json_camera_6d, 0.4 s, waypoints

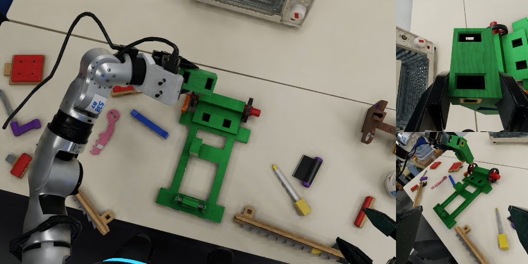R 241 146 572, -67 -61 42, 71 -39 58, 81. L -15 -99 691, 80 1 60, -29 88 37, 37. Camera 808, 0 -26 -97
{"right": {"position": [0.241, 0.146, 0.572], "rotation": [0.192, -0.691, -0.697, 0.713, -0.389, 0.583], "gripper": 0.081}, "left": {"position": [-0.015, -0.099, 0.691], "rotation": [0.524, 0.467, -0.712, -0.288, 0.884, 0.368], "gripper": 0.037}}

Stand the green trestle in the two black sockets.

{"right": {"position": [0.241, 0.146, 0.572], "rotation": [0.192, -0.690, -0.698, 0.714, -0.390, 0.582], "gripper": 0.082}, "left": {"position": [0.017, -0.074, 0.696], "rotation": [0.416, 0.344, -0.842, -0.274, 0.930, 0.244], "gripper": 0.000}}
